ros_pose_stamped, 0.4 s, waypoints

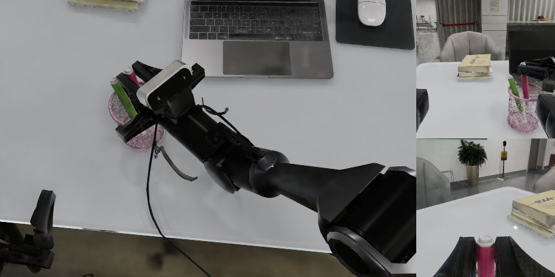R 399 148 149, 66 75 -7, 75 -66 1, 13. L 180 271 197, 100 -9 2, -9 -99 -6, 89. Camera 8 4 733, 45 3 -89, 7 -100 0
right_pose: {position: {x: 0.3986, y: 0.1481, z: 0.1488}, orientation: {x: -0.664, y: -0.304, z: -0.623, w: 0.281}}
right_gripper: {position: 0.0133}
left_pose: {position: {x: 0.1804, y: 0.2708, z: 0.1969}, orientation: {x: 0.697, y: -0.052, z: 0.715, w: 0.012}}
left_gripper: {position: 0.0892}

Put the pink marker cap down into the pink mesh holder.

right_pose: {position: {x: 0.3992, y: 0.1409, z: 0.1240}, orientation: {x: -0.667, y: -0.302, z: -0.623, w: 0.277}}
right_gripper: {position: 0.0046}
